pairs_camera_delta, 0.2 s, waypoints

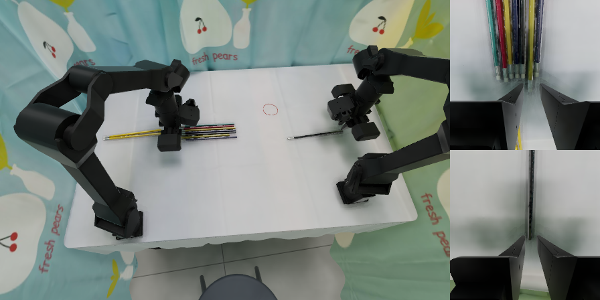R 372 -78 702, 1 48 88, -15 -87 47, 15. L -160 -47 708, -2 49 87, 8 87 -49, 21. Camera 634, 0 -45 -89

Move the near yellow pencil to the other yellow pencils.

R: position x=+0 y=+0 z=+0 grip=+1 | L: position x=-2 y=-1 z=+0 rotation rx=+0.1 ry=+0.0 rz=+0.2 grip=-3
